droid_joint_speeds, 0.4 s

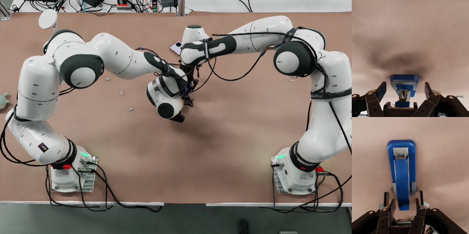R joints 27 43 25 -95 8 124 59, 353 -2 55, -42 12 -90, -29 -96 1, 45. L joints -44 36 -19 -119 106 144 44, 353 4 17, 64 -19 -75, 29 96 0, 80. Camera -286 19 1137, 42 1 -91, 1 -100 -1

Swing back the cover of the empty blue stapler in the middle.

[-0.01, 0.00, 0.01, 0.00, -0.01, 0.00, 0.01, 0.49, 0.01, 0.01, -0.01, 0.00, 0.00, 0.01, 0.01, 0.11]
